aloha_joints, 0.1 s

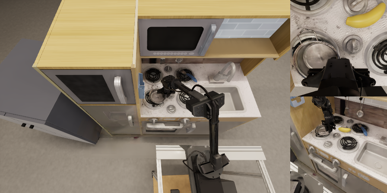R joints 20 37 -1 0 53 21, 360 127 49, -1 -1 -100, -3 -100 1, 9. Camera 6 250 767, 44 -1 -90, -3 -100 0
[0.346, 0.650, -0.024, 0.007, 0.928, 0.361, 0.19]

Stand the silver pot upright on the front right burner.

[0.344, 0.561, -0.053, 0.007, 1.028, 0.358, 0.00]
